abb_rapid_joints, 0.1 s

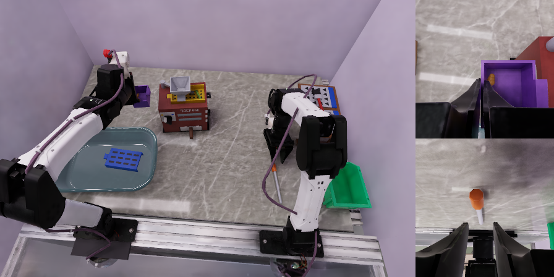R joints 6 121 89 -77 0 -1, 282 -271 50, -32 -5 -95, 14 -99 0, 29. L joints -10 83 65 -14 -14 -11, 423 263 212, 86 9 -50, 13 -99 4, 3. Camera -104 -37 849, 49 3 -87, 7 -100 1
T_ROB_R: MoveAbsJ [6.5,121.1,89.2,-77.4,0.3,-0.6], vmax, fine, tool0;
T_ROB_R: g_MoveTo 29.1;
T_ROB_L: MoveAbsJ [-10.3,82.7,64.9,-14.2,-14.4,-11.3], vmax, fine, tool0;
T_ROB_L: g_MoveTo 2.9;

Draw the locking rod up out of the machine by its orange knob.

T_ROB_R: MoveAbsJ [1.8,114.2,94.4,-79.1,1.1,-4.6], vmax, fine, tool0;
T_ROB_R: g_MoveTo 30.4;
T_ROB_L: MoveAbsJ [-17.2,77.6,71.4,-30.6,-19.2,-13.5], vmax, fine, tool0;
T_ROB_L: g_MoveTo 0.0;
